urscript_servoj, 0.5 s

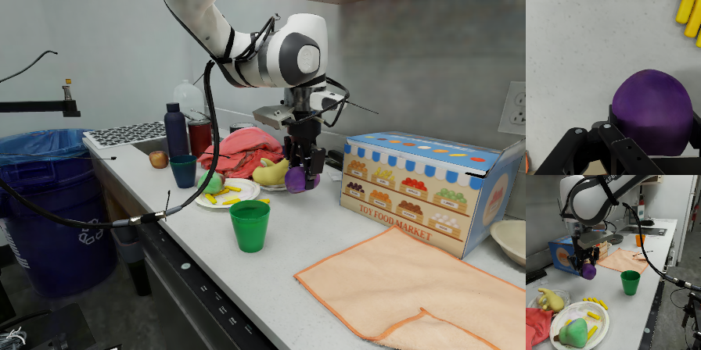R joints 0 27 7 -96 -5 122 28, 667 65 79, 0 0 -100, 35 94 -1, 61. Camera 163 -340 351, 63 68 -37, 73 -69 -2
servoj([-0.0075, 0.4680, 0.1229, -1.6775, -0.0788, 2.1345, 0.4948])
rq_move(80)

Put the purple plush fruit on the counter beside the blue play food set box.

servoj([-0.0433, 0.5536, 0.1089, -1.6073, -0.0784, 2.1519, 0.4320])
rq_move(196)
